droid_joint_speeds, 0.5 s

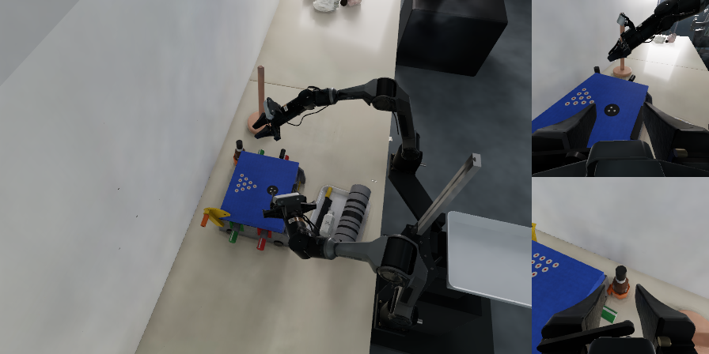R joints 1 116 -88 60 23 -71, 564 -203 185, 74 35 -57, 43 -90 -1, 39. L joints -11 102 -62 87 -51 -58, 403 59 223, 41 -85 -34, -90 -43 0, 62. Camera 316 639 1234, 13 -52 -84, -97 -25 0

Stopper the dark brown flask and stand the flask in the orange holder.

done
